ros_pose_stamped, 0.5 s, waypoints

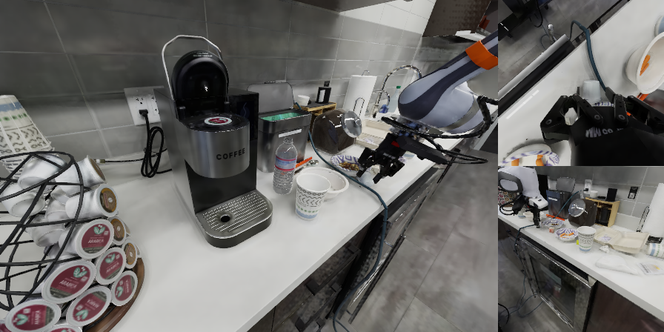R 565 -47 31, 20 29 -94, 58 74 35, 64. Camera 346 615 389, 72 -49 -49, -56 -83 1
pose: {position: {x: 0.5655, y: -0.0474, z: 0.0310}, orientation: {x: 0.320, y: 0.931, z: 0.170, w: 0.046}}
gripper: {position: 0.0639}

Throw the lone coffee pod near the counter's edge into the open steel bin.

pose: {position: {x: 0.5714, y: -0.0510, z: 0.0242}, orientation: {x: 0.311, y: 0.934, z: 0.164, w: 0.058}}
gripper: {position: 0.0110}
